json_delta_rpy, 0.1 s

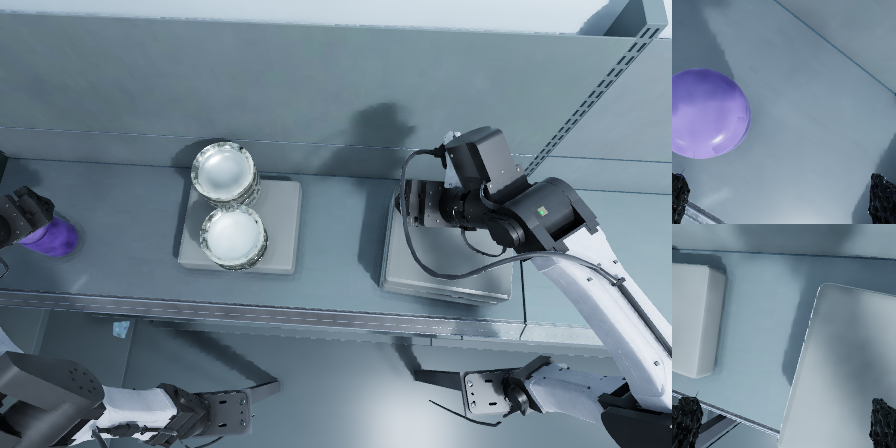R 311 -126 244, 39 33 -86, 2 -93 -36, 83. L 352 549 204, 52 7 -85, 42 -89 19, 88. Camera 73 28 898, 31 -2 -95, -7 -100 -1

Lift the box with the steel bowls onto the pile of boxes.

{"right": {"position": {"x": 3.8, "y": 21.1, "z": -6.4}, "rotation": {"roll": 2.1, "pitch": 0.4, "yaw": -0.2}, "grip": 0.86}, "left": {"position": {"x": 4.0, "y": -16.1, "z": -1.5}, "rotation": {"roll": -4.1, "pitch": 0.3, "yaw": -3.1}, "grip": 0.90}}
